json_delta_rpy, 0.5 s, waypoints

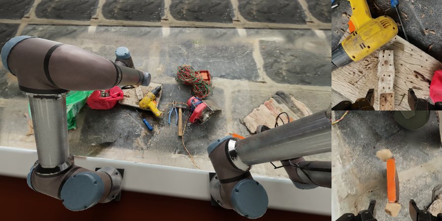R 261 -513 198, 7 16 -99, 92 -38 0, 57. L 644 255 165, -1 0 -100, -35 94 0, 58. Camera 91 -6 1067, 36 2 -93, 4 -100 -1

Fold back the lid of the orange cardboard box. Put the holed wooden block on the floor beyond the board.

{"right": {"position": {"x": -1.3, "y": -0.9, "z": -4.8}, "rotation": {"roll": 0.0, "pitch": 0.2, "yaw": -0.4}, "grip": 0.64}, "left": {"position": {"x": 7.6, "y": -0.7, "z": -49.9}, "rotation": {"roll": 0.0, "pitch": 0.2, "yaw": 0.2}, "grip": 0.67}}
